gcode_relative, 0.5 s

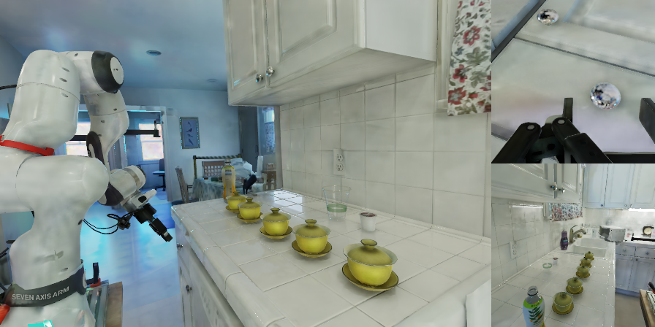R 297 355 -93, 54 -30 -79, 0 94 -35, 62. Camera 149 -623 280, 47 88 -9, 88 -47 -5

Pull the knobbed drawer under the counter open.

G91 G1 X12.3 Y-6.9 Z-17.9 A0.0 B0.0 C0.0 S62.3
